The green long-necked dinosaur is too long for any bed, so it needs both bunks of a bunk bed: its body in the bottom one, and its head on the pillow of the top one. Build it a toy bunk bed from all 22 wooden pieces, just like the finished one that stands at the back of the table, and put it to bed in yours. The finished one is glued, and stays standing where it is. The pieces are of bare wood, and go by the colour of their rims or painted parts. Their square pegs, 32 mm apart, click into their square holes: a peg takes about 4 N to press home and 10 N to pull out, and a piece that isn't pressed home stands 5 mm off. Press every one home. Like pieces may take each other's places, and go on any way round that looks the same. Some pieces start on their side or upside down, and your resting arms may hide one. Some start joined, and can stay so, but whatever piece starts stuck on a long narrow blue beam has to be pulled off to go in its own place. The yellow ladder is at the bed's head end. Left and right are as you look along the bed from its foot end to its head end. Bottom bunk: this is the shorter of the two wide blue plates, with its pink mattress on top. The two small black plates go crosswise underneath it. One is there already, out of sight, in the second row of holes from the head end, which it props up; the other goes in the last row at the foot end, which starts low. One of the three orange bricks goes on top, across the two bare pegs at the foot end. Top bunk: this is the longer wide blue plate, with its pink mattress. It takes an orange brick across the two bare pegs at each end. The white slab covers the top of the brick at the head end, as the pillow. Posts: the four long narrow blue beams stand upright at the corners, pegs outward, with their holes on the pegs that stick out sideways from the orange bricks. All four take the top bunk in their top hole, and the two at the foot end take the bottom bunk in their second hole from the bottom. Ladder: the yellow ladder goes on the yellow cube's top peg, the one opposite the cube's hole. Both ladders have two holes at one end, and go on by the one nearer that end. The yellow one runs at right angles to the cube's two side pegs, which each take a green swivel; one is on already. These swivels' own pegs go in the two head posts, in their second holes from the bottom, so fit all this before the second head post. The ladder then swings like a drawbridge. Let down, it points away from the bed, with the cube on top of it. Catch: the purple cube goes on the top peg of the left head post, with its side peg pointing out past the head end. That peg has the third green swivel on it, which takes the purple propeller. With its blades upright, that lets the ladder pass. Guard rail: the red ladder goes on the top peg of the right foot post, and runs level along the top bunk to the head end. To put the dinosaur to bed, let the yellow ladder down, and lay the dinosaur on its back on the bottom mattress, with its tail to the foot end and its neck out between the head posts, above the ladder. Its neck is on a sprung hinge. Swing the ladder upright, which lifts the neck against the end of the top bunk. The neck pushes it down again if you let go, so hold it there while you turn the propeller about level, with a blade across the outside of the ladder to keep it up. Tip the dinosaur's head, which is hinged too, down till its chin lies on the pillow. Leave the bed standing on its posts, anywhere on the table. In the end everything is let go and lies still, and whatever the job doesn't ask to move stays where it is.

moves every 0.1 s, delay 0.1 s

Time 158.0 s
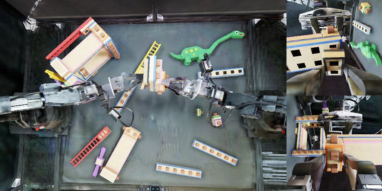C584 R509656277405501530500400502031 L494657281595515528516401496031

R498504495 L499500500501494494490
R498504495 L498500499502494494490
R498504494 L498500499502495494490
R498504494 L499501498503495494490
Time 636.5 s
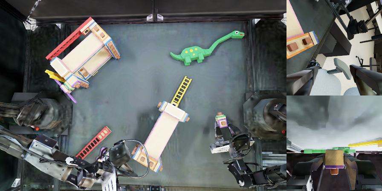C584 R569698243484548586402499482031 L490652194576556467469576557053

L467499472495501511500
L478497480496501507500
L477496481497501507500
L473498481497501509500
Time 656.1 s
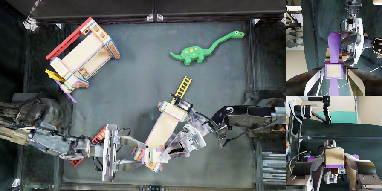C584 R506632221412496452504400501031 L498632222600499496496502400030

R491500516499509497490 L505505508501497502490
R492500514499509501490 L504504506
R493500514498506503490 L504503505
R493501515497503503490 L505505506
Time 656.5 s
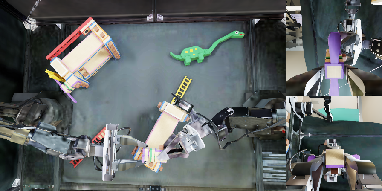C584 R505632221410496456504400500031 L498632223600499496496502400031

R494501515497502500490 L505505506
R494501516498502497490 L505505507
R494501515499504497490 L505505507
R494500515499506498490 L505505506
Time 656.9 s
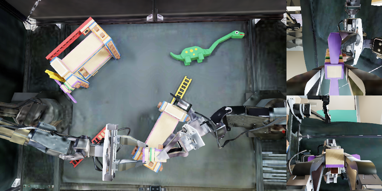C584 R505632222411496454504400501031 L498632223600500497497502400030

R496499510499504499490 L504503504
R497499507498503499490 L503503503500499501490
R498500505498502499490 L502503502500500500490
R500500502499501499490 L502503501
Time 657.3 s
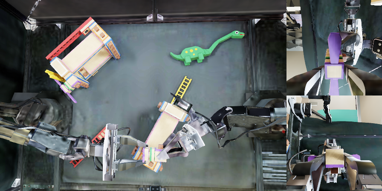C584 R505632222411496454504400501031 L498632223600500497497502400030

R501499500 L501503501
R502500498499500500490 L500503500
R502499497 L500503500
R502500498 L500503500
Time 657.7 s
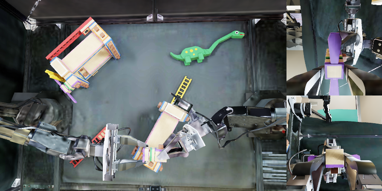C584 R505631222411496455504400501031 L498632223600499497497501400030

R501500498 L500504499
R502500497 L500504499
R502501498 L500504499
R502501498 L501504499
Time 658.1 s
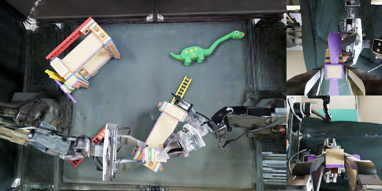C584 R505632222411496455504400501031 L498632223600499497497502400030

R502500498 L500503499
R501499497 L500502499
R501499498
R501498498
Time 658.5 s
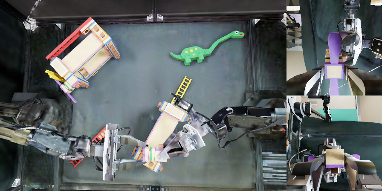C584 R505632222411496455504400501031 L498632223600499497497502400030

R501499498 L500502499
R501499498
R501499498
hold
hold
R501498499
hold
R501498499
R501498499
R501498499
R501498499
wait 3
R499499500
R498498502 L500501501
R498499502 L500501501501500500524
R498499501 L500501501501500500524
R498499501 L500501501500500500520
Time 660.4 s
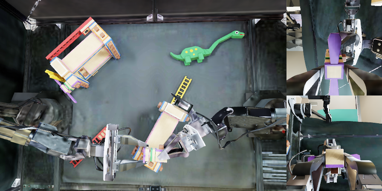C584 R506631221411495454504400502031 L498632223600500497497502400041

R496503505
R495504507
R495504507
R495504507
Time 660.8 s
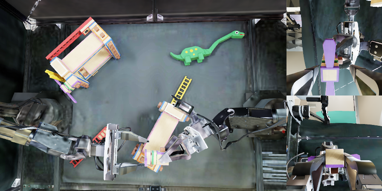C584 R506630220412494453505400502031 L498633223600500497497502400053

R495505506 L490499501
R497504505 L482498500
R498503503 L478497500
R499501501 L484497496
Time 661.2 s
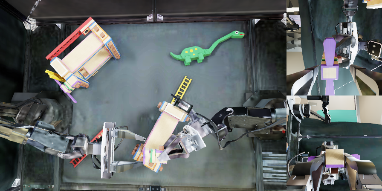C584 R505631221411495454505400502031 L495633224600500498498502400053

L486497497
L487498498
L487498498
L489498497
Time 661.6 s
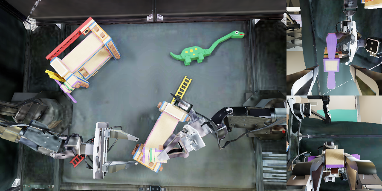C584 R505631221411496455504400502031 L490633224600500498498502400053

L490498497
L490498496
L490499496
L492499497
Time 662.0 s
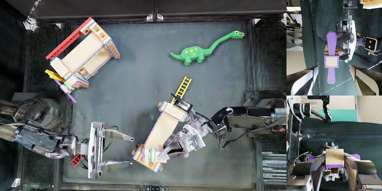C584 R505631221411496455504400502031 L487633224600500498498501400053

L495499497
L497499497
L498500497
L499499497
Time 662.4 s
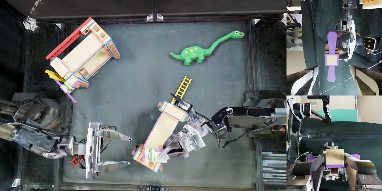C584 R505631221411496455504400502031 L486633224600500498498501400053

L499500496
L499500497
L499499497
L500499498
hold
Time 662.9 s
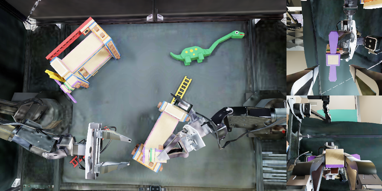C584 R505631221411496455504400502031 L486633223600500497497502400053

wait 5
R503498515501505501490 L496492509505500496500
R506497530503510501490 L493484518510500493500
R507497534503511501490 L492483522511500493500
R506498538504513501490 L490485525513499493500
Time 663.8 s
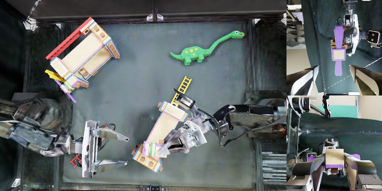C584 R506630228408495462506400499031 L484628227600494496497510401053

R505500539506515502490 L488486525515499493500
R504501534506513501490 L489489522513498494500
R500503535507514501490 L487491523515498494500
R497505538509515501490 L485492523518498494500
